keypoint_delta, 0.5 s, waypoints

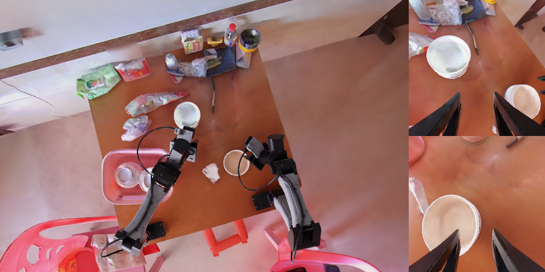R 180 1344 21, -56 80 19, 55 20 81, 43. L -61 1232 69, 32 78 54, 94 -20 -26, 44. Camera 1461, -1 100 7, 100 1 0

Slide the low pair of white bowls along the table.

R495507501497496495487496491 L514495509505492500516492504
